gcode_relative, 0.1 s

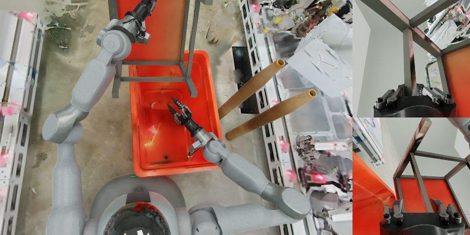R 504 -145 622, 79 61 -2, 19 -21 96, 59. L 841 -78 934, 85 -51 8, 10 0 -100, 23. Camera 153 1 1533, 29 -17 -94, -5 -98 17

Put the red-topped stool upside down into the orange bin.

T1 G91 G1 X8.4 Y12.8 Z3.9 A-1.8 B-1.8 C1.0 S57.7
T2 G91 G1 X0.0 Y0.0 Z0.0 A0.0 B0.0 C0.0 S0.0
